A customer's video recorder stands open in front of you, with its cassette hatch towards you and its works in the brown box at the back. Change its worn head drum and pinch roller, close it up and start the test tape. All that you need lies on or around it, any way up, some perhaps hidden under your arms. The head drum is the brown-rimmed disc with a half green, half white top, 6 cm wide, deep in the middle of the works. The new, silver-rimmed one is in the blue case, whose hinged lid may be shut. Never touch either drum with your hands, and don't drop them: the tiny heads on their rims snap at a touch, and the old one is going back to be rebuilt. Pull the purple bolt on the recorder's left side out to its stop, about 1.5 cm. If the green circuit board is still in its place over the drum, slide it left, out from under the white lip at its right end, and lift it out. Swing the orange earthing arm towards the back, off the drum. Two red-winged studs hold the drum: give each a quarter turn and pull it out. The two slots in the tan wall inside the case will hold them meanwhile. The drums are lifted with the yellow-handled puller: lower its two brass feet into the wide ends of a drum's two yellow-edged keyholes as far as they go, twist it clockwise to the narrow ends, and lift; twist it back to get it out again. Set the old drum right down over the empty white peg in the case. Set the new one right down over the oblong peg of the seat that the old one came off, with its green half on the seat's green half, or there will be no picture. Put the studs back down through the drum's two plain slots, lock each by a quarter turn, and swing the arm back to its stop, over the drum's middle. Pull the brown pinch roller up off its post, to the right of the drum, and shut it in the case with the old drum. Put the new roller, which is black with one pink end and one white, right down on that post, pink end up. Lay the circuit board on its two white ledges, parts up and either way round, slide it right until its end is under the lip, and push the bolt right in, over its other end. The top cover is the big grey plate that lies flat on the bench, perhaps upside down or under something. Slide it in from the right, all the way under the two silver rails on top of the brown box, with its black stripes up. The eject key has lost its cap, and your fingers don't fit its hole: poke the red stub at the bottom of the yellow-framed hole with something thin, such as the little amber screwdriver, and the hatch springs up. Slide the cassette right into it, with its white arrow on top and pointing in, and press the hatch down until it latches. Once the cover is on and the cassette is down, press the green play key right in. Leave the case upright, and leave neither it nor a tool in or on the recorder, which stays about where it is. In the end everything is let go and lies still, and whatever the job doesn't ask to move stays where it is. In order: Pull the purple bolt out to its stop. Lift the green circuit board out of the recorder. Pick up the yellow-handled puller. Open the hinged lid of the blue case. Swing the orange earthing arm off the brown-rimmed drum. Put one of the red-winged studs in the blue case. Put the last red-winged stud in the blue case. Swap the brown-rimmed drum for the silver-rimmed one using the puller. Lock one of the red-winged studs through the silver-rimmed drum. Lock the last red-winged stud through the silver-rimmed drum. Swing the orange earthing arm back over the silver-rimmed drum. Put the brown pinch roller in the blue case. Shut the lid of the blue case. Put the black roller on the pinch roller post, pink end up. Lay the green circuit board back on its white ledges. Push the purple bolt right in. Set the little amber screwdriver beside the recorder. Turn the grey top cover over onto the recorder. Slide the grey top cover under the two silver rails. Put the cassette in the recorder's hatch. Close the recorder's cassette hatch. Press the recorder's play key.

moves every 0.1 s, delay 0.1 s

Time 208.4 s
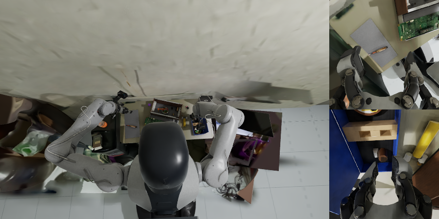C573 R559821329500600500401500486026e580689296 L425772333535591522586479453077e368694251

R502499499
hold
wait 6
R501477499498503502500
R502453499497506503500
R503441504496511505500
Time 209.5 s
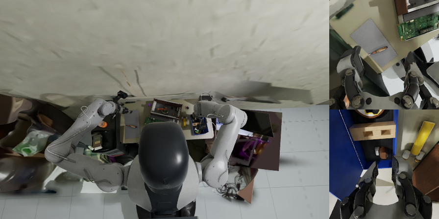C573 R560814327499600497401498489026e582684294 L425772333535591522586479453077e368694251

R504441502494515506500
R507455502493516506500
R508468502493516507500
R511484501493516506500
R512494500493516506500
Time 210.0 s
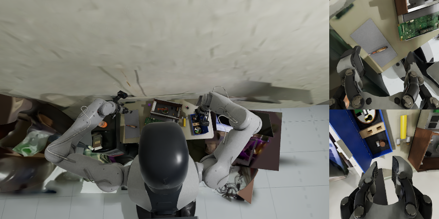C573 R562792327485598485402488517026e590673285 L425772333535591522586479453077e368694251

R513499498492516507500e517513495
R513501497491516507500
R512502497492516506500
R512502497492516506500
R513501496491516506500
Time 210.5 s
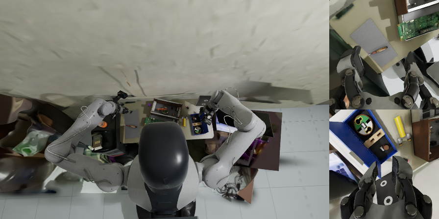C573 R567790325468592477413481546026e598678283 L425772333535591522586479453077e368694251

R514502497492516506500
R513502497492516506500
R514502496491516506500
R514502497491516506500
R514502496492516506500
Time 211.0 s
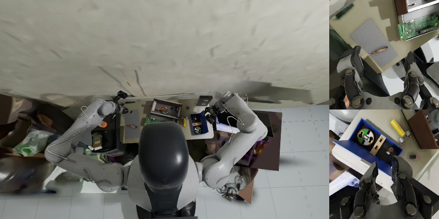C573 R573790323450583475433482572026e603684281 L425772333535591522586479453077e368694251

R513502496492516506500
R513502496491516506500
R514502496491516506500
R514503496491516506500e513517490
R514506496491516506500e512519490
